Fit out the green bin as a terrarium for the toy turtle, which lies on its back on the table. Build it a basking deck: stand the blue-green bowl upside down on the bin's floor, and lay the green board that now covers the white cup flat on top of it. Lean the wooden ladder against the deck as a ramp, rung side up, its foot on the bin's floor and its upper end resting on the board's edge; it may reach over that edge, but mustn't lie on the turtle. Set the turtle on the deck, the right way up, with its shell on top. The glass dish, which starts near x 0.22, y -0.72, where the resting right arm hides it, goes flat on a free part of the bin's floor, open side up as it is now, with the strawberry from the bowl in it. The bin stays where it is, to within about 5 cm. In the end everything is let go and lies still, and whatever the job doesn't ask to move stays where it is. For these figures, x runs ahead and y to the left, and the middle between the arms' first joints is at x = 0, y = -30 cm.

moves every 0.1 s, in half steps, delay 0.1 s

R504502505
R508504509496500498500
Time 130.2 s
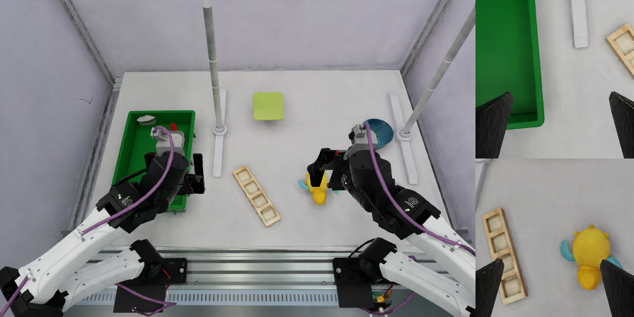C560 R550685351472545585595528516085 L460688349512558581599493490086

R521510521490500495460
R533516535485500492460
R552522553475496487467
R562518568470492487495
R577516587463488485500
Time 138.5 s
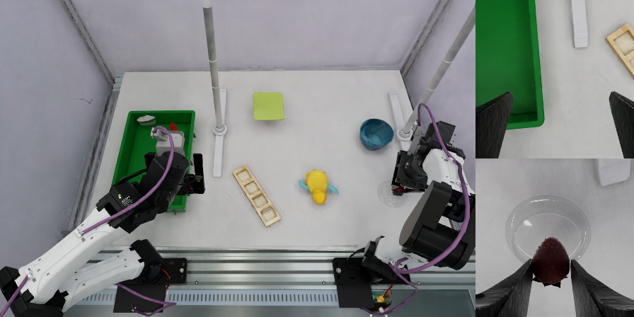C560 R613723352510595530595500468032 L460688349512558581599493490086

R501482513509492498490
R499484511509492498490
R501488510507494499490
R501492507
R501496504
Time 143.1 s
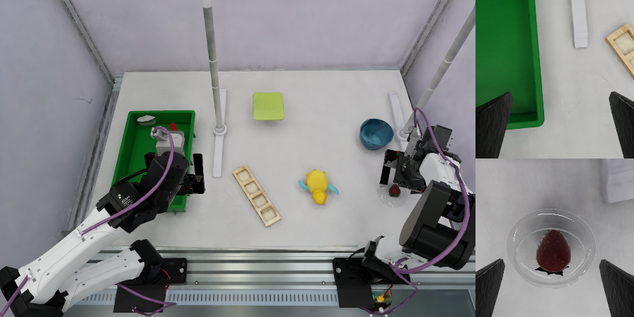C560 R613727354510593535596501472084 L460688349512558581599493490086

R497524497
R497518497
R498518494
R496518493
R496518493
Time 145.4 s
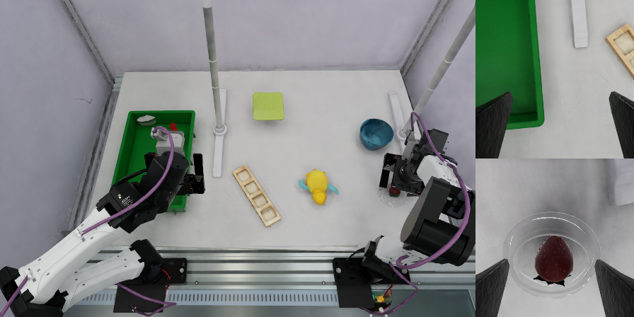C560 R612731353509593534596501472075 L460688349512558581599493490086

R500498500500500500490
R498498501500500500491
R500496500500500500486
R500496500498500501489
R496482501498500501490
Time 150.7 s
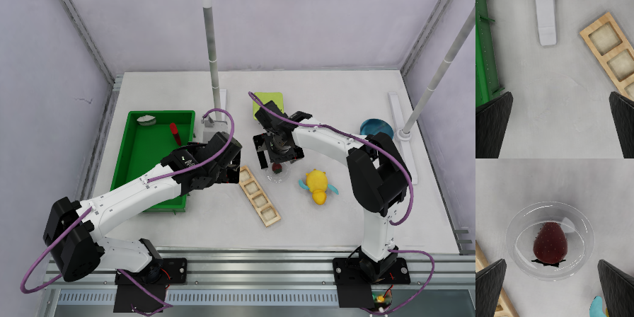C560 R524725375491594532597500526081 L481701359506576565599501490086

R634438555512510484460 L614526541476498491500
R655444564514510480460 L610530537475498493500
R667448566514510477464 L604534531473498497500
R675454562514508474493 L600538526470498500500
R675458559513506472500 L594540521470498502500
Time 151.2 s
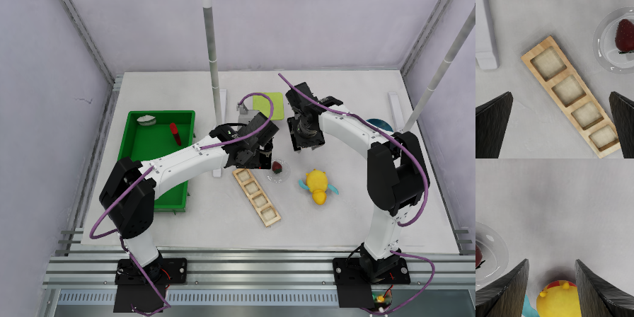C560 R549719386503593537598490515038 L503709369507584554600498490086

R672460559513506472500 L585540518471498504500
R658466558513504475500 L572540512473498505500
R648470562514502477500 L561540505474498504500
R620478557515500481500 L547538502477498504500
R597488553514498485500 L536538498480498504500
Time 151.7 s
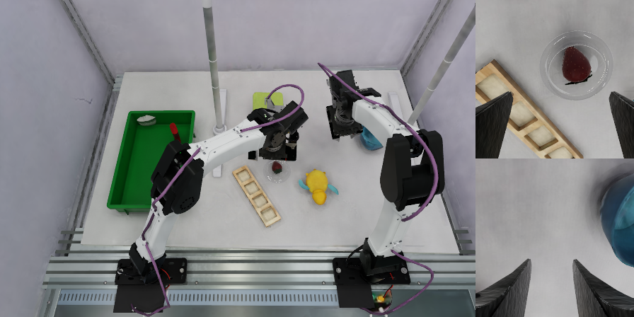C560 R580717395520590540597476506036 L521717376506591542600498491086

R564492545511498488500 L524532494483498505500
R540496534509496492500 L517526493486498505500
R521492527506496495500 L508516491490498504500
R514488522507496496500 L504506489493498504500
R512488516506498498500 L499500487
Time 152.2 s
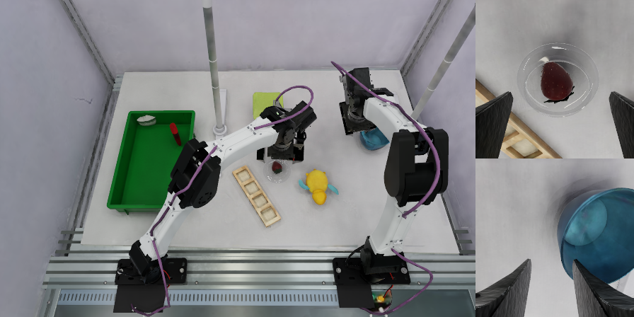C560 R589717399524587542596471505036 L525724378504593536600499491086

R510488515 L499496490
R511488512 L499498490
R511490512 L499500490
R509490511 L502500493
R509490511 L500500494
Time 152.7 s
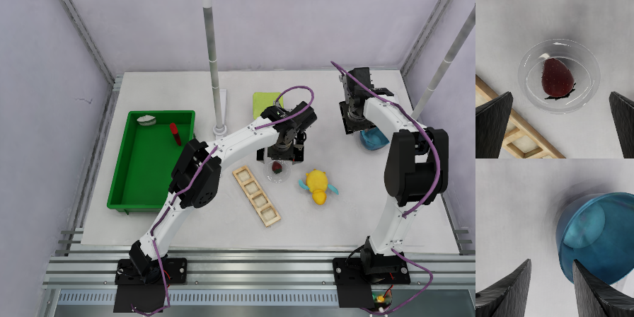C560 R590717400524587544595471506036 L525724377503594534600500491086

R505490509
R502492509
R500494506
hold
hold
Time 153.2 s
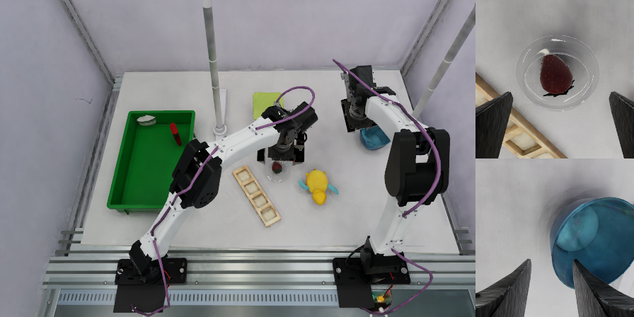C560 R591716401524586545595470505036 L525724376503594534600500492086

hold
R501508502500502500500 L497508500
R503516503498506501500 L499516498
R507524505500508500500 L497526497
R510528505500510500500 L496532495
R510526505501512502500 L497530497
R510524502501514502500 L500522500
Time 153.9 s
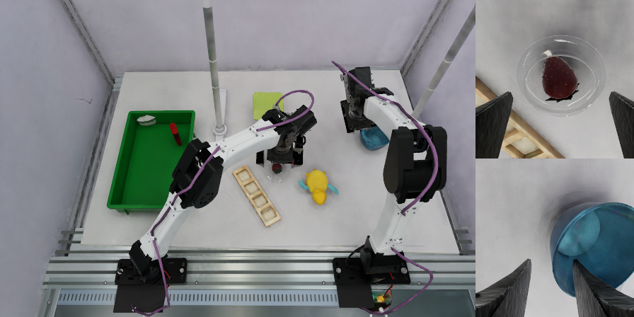C560 R592719403526586544595469504036 L524727375501595532600501492086

R507520499500512503500 L505508503505502493500
R506520498500510503500 L507502505505502493500
R506520498501508502500 L507502505505502493500
R506522498501508502500 L507498505505502493500
R506522495501508502500 L503498503
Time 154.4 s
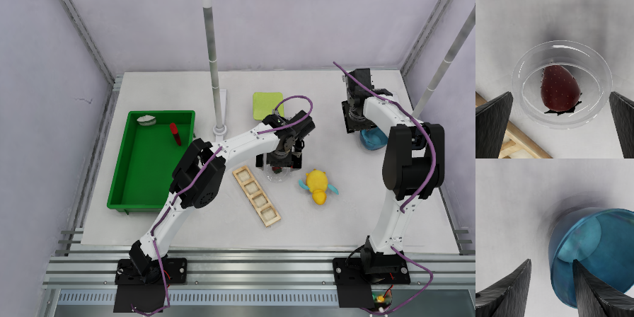C560 R593721404527586544595469501036 L524732375502595532600501492086

R504522489498508501500
R504522486496506501500 L497498500
R501522483496506501500
R501522483494504502500
R501520483494504502500
